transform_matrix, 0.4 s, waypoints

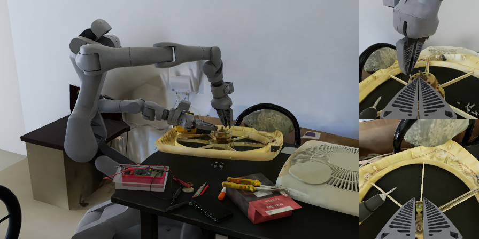R 585 157 131, 24 22 -94, 83 -55 8, 17. L 521 120 124, 97 1 -25, 1 -100 0, 0. Camera 549 -1764 855, -10 93 -34, 99 11 0
right matrix: 0.505 0.828 0.243 0.585 0.802 -0.555 0.223 0.157 0.320 0.082 -0.944 0.131; gripper: 0.017
left matrix: 0.247 0.006 0.969 0.521 0.001 -1.000 0.006 0.120 0.969 -0.001 -0.247 0.124; gripper: 0.000

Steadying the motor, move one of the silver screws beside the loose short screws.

right matrix: 0.506 0.828 0.239 0.584 0.805 -0.553 0.212 0.152 0.308 0.085 -0.948 0.118; gripper: 0.015
left matrix: 0.261 0.004 0.965 0.519 0.002 -1.000 0.003 0.120 0.965 0.001 -0.261 0.119
